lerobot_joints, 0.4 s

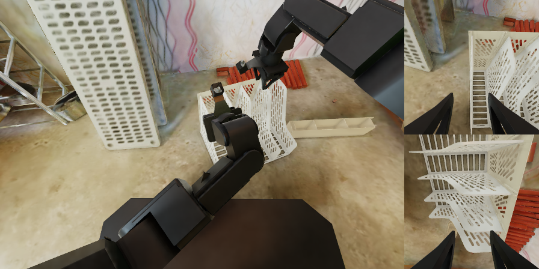R joints -67 15 63 -42 -7 85 37, 662 -160 325, 0 -1 -100, 94 34 0, 44. L joints 13 10 -48 86 -26 66 -77, 519 0 318, 67 24 -70, 34 -94 1, 44. Torso joints 320. Base. Camera 219 28 771, 48 2 -88, 1 -100 -2
{"right_j1.pos": -66.7, "right_j2.pos": 14.6, "right_j3.pos": 63.2, "right_j4.pos": -41.6, "right_j5.pos": -7.2, "right_j6.pos": 85.1, "right_j7.pos": 37.4, "right_grip.pos": 44, "left_j1.pos": 13.2, "left_j2.pos": 10.3, "left_j3.pos": -47.8, "left_j4.pos": 86.3, "left_j5.pos": -26.3, "left_j6.pos": 66.0, "left_j7.pos": -76.5, "left_grip.pos": 44, "t1.pos": 320.0, "forward.pos": 0.0, "left.pos": 0.0, "turn_left.pos": 0.0}

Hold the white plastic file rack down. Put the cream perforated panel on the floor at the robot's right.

{"right_j1.pos": -66.7, "right_j2.pos": 14.6, "right_j3.pos": 63.2, "right_j4.pos": -41.6, "right_j5.pos": -7.1, "right_j6.pos": 85.1, "right_j7.pos": 37.4, "right_grip.pos": 44, "left_j1.pos": 13.2, "left_j2.pos": 10.3, "left_j3.pos": -47.8, "left_j4.pos": 86.3, "left_j5.pos": -26.2, "left_j6.pos": 66.0, "left_j7.pos": -76.5, "left_grip.pos": 45, "t1.pos": 320.0, "forward.pos": 19.2, "left.pos": 5.5, "turn_left.pos": 0.3}
